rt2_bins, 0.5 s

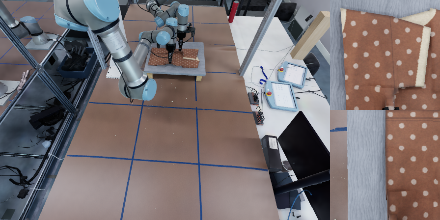R 385 -63 139, -1 -3 -100, 2 100 -3, 12. L 460 85 148, 0 -3 -100, -1 -100 3, 11. Camera 418 -1121 1002, -4 57 -82, 100 7 0

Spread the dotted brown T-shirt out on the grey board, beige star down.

0 128 144 144 113 129 128 255 128 145 142 113 127 127 255
